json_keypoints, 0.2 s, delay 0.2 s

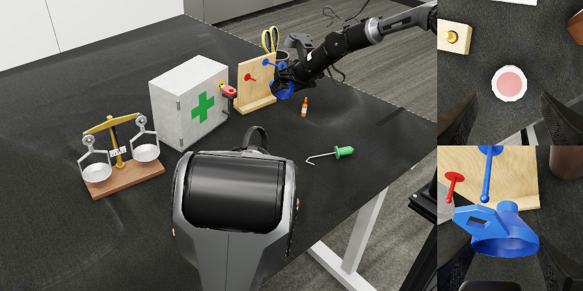R 468 -294 105, 62 8 -78, -19 -95 -25, 70. L 188 130 69, 21 -14 -97, -56 -83 0, 67. Camera -143 470 685, 59 -50 -64, -65 -76 -1
{"right": {"points": [394.2, -303.5, 198.9, 476.7, -251.1, 116.1, 459.6, -336.1, 93.7]}, "left": {"points": [163.8, 146.7, 184.8, 163.9, 93.5, 68.7, 212.9, 165.8, 68.5]}}

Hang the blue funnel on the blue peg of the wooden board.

{"right": {"points": [411.7, -306.7, 191.6, 493.9, -257.5, 108.5, 477.4, -335.4, 87.0]}, "left": {"points": [163.8, 146.8, 184.8, 163.6, 93.4, 68.6, 213.1, 166.3, 68.4]}}
